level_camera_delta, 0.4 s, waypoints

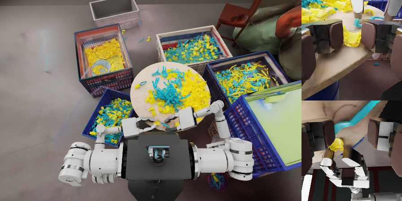R 124 1331 441, -67 74 -4, 5 0 -100, 59. L 22 1334 467, 96 16 24, 24 0 -97, 28. Camera 1354, -1 89 46, 100 1 0

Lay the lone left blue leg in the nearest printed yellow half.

R500504500499501500500 L500500500500500500499
